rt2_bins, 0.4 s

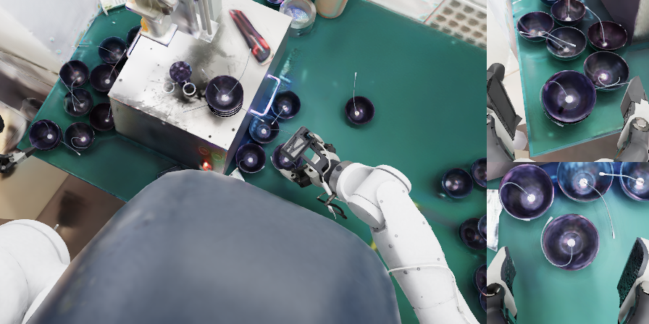R 386 -22 105, 18 68 -71, 96 -26 0, 97. L 147 577 125, 92 -24 -31, -25 -97 0, 96. Camera 169 8 978, 17 8 -98, 44 -90 0

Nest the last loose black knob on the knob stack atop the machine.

0 127 122 122 128 128 128 49 128 128 128 128 128 128 51
